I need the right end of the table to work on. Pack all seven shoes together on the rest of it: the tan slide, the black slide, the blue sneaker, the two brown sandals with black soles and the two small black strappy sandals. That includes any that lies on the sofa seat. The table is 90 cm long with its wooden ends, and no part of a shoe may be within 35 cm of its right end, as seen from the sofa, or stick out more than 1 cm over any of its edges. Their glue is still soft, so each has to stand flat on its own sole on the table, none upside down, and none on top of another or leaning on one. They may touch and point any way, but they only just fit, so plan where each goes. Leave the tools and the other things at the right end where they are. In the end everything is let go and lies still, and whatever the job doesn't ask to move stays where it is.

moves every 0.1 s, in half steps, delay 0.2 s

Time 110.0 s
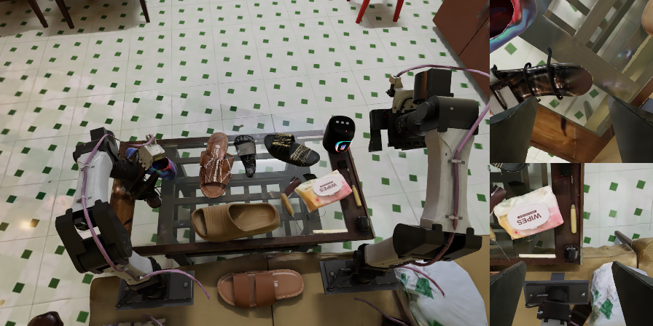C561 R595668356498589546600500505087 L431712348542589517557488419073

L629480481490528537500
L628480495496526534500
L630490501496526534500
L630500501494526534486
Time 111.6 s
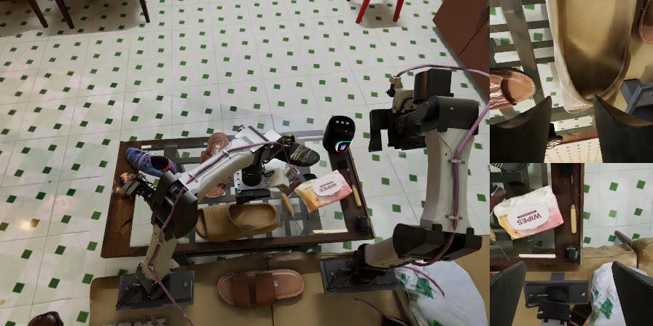C561 R595668356498589546600500505087 L496714339501599483508483402043

L496496508
L496498504
L496500502
L498500502
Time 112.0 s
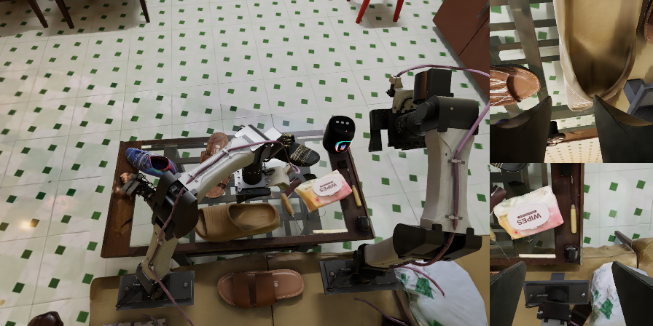C561 R595668356498589546600500505087 L496713340500599485508485401043

hold
L498516498
L496532494
L489560487498498502500
L485574481
L485566481
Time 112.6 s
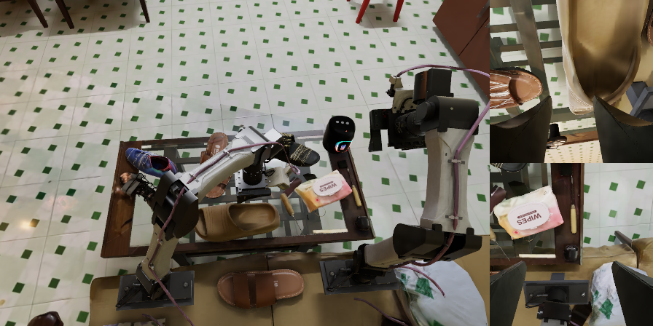C561 R595668356498589546600500505087 L496718340501599486508486401043

L489552483
L493540484
L495534486
L495522486
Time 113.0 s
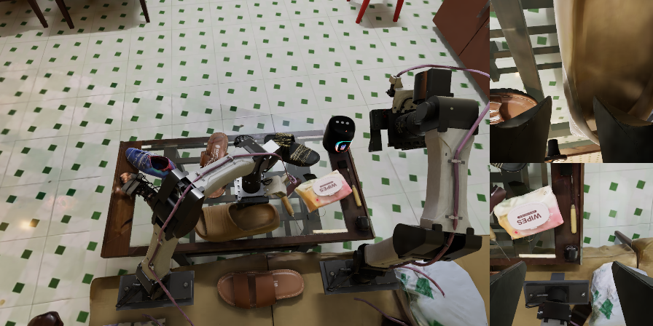C561 R595668356498589546600500505087 L496729340500599485508485401043

L493514484
L493508486
L493508486
L495508486
